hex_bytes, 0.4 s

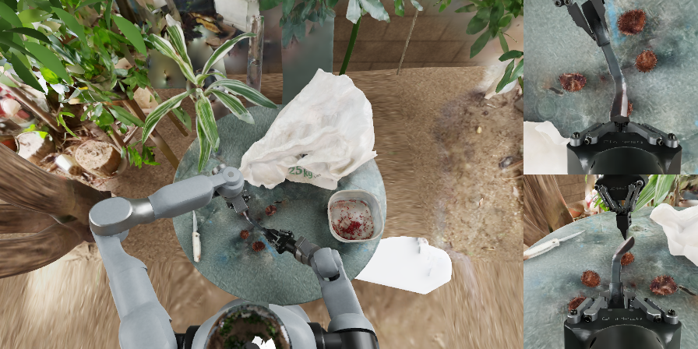R 9 1250 312, -66 56 50, 62 3 79, 23. L -85 1233 415, 12 99 6, -88 14 -46, 0. Camera 1313, -1 91 41, 100 1 0

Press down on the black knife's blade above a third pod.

7178128897FF809800FFF7F982B955800800800FFF
